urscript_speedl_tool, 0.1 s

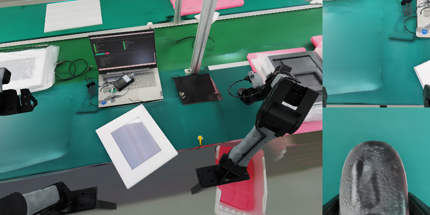R 425 772 495, -15 91 39, 95 2 30, 61. L -450 502 291, -10 87 48, 98 0 20, 98. Camera 817, 0 87 49, 100 0 0

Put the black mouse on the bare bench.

speedl(in_tool([-0.024, 0.012, 0.027, -0.02, -0.01, 0.03]), a=5) # right
rq_move(125) # right
speedl(in_tool([0.000, 0.000, 0.000, 0.00, 0.00, 0.00]), a=5) # left
rq_move(0) # left
